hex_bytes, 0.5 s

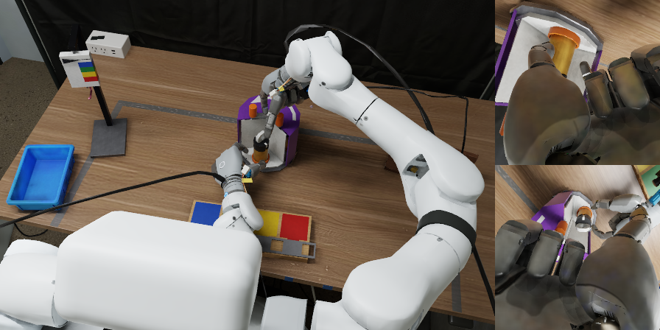R 62 855 740, -6 95 -31, 0 -31 -95, 93, tips -35 -103 244, -33 -216 245, -3 -139 141, 17 -141 135, 35 -148 125. L 16 1043 771, 46 74 50, -75 1 66, 46, tips -64 138 224, -63 196 226, -30 149 127, -9 151 124, 10 157 116. Camera 1093, 0 81 58, 100 0 0

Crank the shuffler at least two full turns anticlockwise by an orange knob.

83077794480480580200880080080080080080080080080080080080080080080089680568D8007FF800815800800800800800800800800800800800800800800800
